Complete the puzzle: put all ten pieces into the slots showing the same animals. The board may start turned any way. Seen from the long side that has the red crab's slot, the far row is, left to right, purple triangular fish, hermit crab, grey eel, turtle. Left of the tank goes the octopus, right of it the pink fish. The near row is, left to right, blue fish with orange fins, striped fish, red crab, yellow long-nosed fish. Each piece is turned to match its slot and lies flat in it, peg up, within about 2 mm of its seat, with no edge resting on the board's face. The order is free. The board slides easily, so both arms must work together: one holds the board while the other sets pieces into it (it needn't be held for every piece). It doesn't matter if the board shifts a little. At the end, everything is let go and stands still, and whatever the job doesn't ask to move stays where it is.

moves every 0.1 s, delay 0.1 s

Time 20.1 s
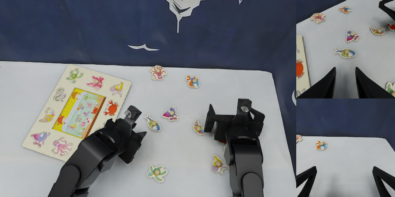C561 R555672341503538592600500497099e562666220 L493673324551564558575499434034e425667235

L508505506
L509505506
L510507507
L510506506
L507504504
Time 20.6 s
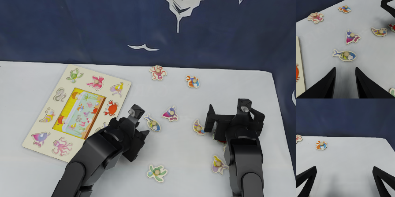C561 R555672341503538592600500497099e562666220 L495675325551564558575499434034e427667236

L506502503
L506501502
L506501502
L506501502
L506501502
L504500502
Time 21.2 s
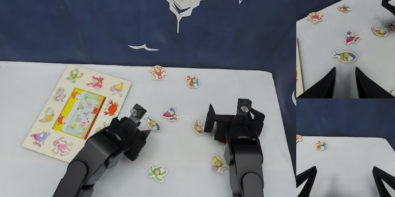C561 R555672341503538592600500497099e562666220 L496676326551564557575499434034e427667237

L502500501
hold
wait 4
L504504505
L507507509
L508508510
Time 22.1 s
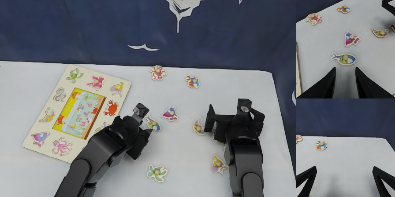C561 R555672341503538592600500497099e562666220 L497677328551564557575500434034e428667239

L506507508
L504506505
L504505504
L504504504
L504504505
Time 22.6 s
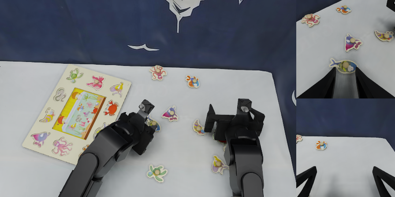C561 R555672341503538592600500497099e562666220 L500680331551564557575500434034e431667242

L504504505
L503504504e497499506
L501503501e495499504
hold
L496502500
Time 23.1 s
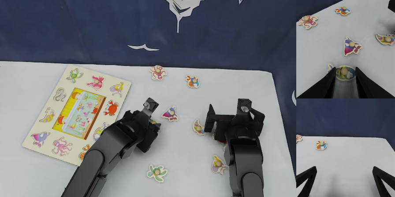C561 R555672341503538592600500497099e562666220 L503680333551564557575500434034e431667244

L496502500
L496502500
L497501500
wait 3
L501502502
L503505503
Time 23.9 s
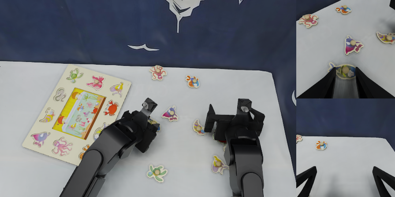C561 R555672341503538592600500497099e562666220 L502681333551564557575500434034e431667245

L504506503
L504506502
L505505502
L504505501
L503505500
